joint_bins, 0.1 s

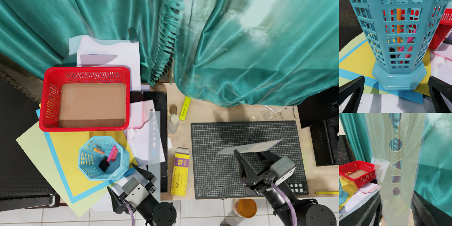R joints 30 85 35 49 -2 0, 379 8 213, 85 53 -2, 53 -85 1, 39. L joints -5 110 11 78 -48 -14, 319 317 37, 69 68 -23, 70 -72 -2, 88. Camera 318 216 768, 26 -5 -96, -2 -100 5

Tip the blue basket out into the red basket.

128 128 128 128 128 128 80 128 130 129 130 128 129 255
